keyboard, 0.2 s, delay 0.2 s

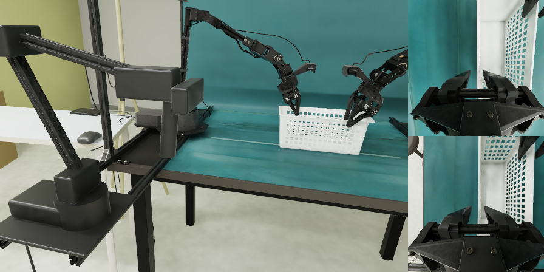R 476 274 898, -48 87 10, 22 1 98, 31. L 360 284 1069, 45 89 -11, -22 0 -98, 32. Camera 398, 0 35 94, 100 -1 0

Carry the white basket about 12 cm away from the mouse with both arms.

R> d1 f1 x1 L> x1
